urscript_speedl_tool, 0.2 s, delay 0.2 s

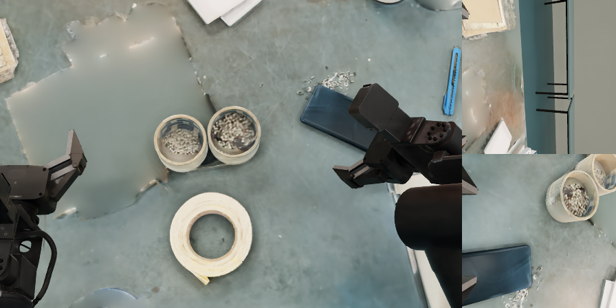R 191 871 233, -44 86 27, 52 0 85, 84. L -271 757 234, 0 23 97, 100 0 0, 107. Camera 946, 0 97 25, 100 0 0

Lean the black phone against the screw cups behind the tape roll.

speedl(in_tool([-0.041, 0.083, -0.024, 0.07, -0.03, -0.11]), a=5) # right
rq_move(35) # right
speedl(in_tool([0.000, 0.000, 0.000, 0.00, 0.00, 0.00]), a=5) # left
rq_move(0) # left
